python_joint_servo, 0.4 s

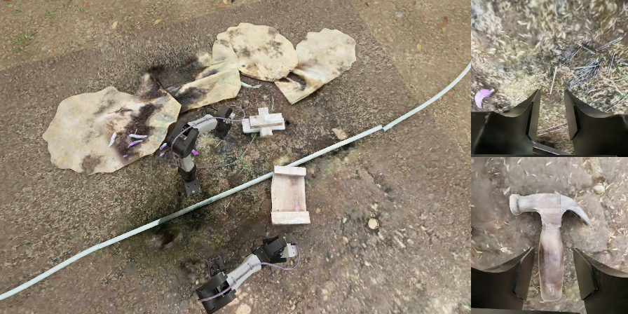R joints 13 81 39 -21 14 22, 285 -233 194, 50 -14 -85, -22 -98 3, 59. L joints 35 95 53 -34 -2 -4, 237 439 195, 18 17 -97, 63 -78 -1, 36. Camera 121 -145 1512, 11 31 -94, 94 -34 0
right.servo_j([0.229, 1.405, 0.685, -0.358, 0.249, 0.378])
right.gripper.move(0.059)
left.servo_j([0.611, 1.660, 0.929, -0.591, -0.027, -0.068])
left.gripper.move(0.036)

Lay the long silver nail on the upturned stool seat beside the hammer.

right.servo_j([0.219, 1.463, 0.629, -0.190, 0.243, 0.364])
right.gripper.move(0.056)
